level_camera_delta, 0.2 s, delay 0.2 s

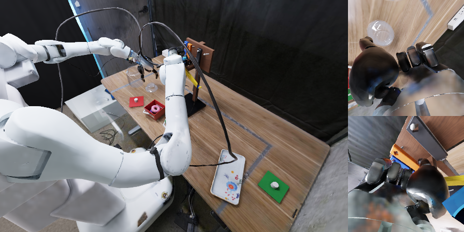R 74 408 756, 75 20 63, 64 0 -77, 23, tips -22 -144 243, -21 -178 243, -5 -142 145, 21 -138 143, 37 -147 131. L -189 644 912, -3 100 8, 90 -1 44, 83, tips -53 120 233, -55 216 231, -20 154 132, 0 155 130, 15 166 116. Camera 750, -1 76 65, 100 1 0

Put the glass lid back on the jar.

R506500504500500500477i500500500 L500500500500500500503t500500500i500500500m500500500r500500500
